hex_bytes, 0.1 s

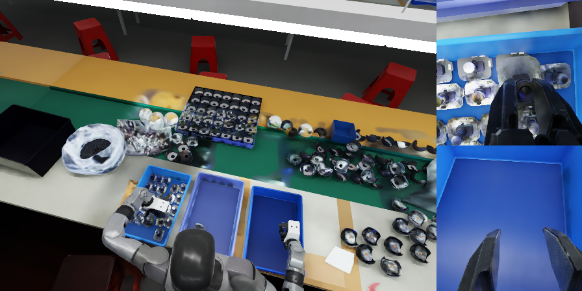R 341 1025 336, 6 63 77, 100 1 -9, 37. L -226 1010 387, 39 91 -16, -37 -1 -93, 15. Camera 1120, 3 79 62, 100 -3 0

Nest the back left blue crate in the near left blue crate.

7FC82B7FE7E480E80E87C7D38357F0800800800FFF
